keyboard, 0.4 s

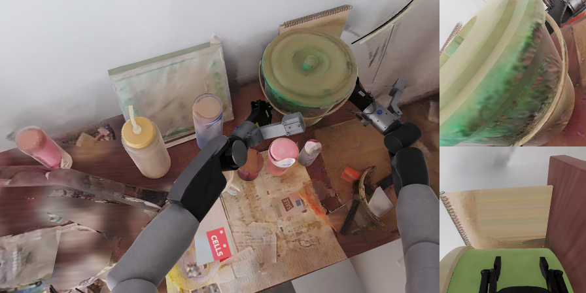R 338 856 572, -59 9 80, -4 99 -14, 56. L 139 856 471, 45 47 76, 42 64 -65, 3. Camera 933, 0 93 38, 100 0 0

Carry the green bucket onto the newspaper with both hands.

R> a12 r45 s13 L> a14 r42 s11 e1 l1
